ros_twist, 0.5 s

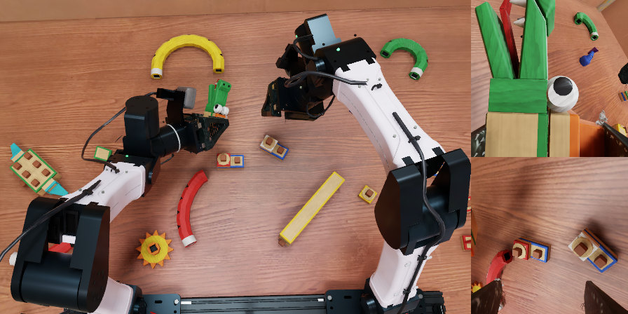R 385 -60 158, 6 45 -89, 7 -89 -45, 55. L 380 71 131, 50 -76 -41, -44 -63 64, 63. Camera 19 24 908, 34 1 -94, -2 -100 -1

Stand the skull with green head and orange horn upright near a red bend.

right_twist: {linear: {x: -0.001, y: 0.001, z: 0.000}, angular: {x: 0.01, y: -0.01, z: -0.01}}
right_gripper: {position: 0.054}
left_twist: {linear: {x: -0.034, y: -0.117, z: 0.007}, angular: {x: -0.26, y: 0.06, z: 0.09}}
left_gripper: {position: 0.022}
